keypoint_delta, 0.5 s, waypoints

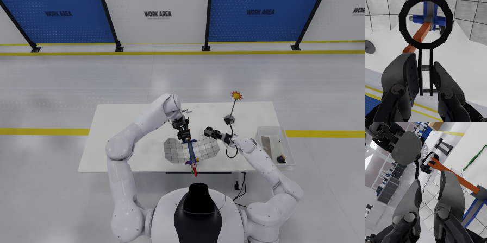R 110 1017 601, -93 -12 35, 12 80 59, 22. L -22 1001 602, 26 96 -4, -95 25 -18, 17. Camera 1335, -2 84 55, 100 3 0

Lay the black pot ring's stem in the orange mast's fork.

R500500500499497497500504503 L547501505468500515437516507
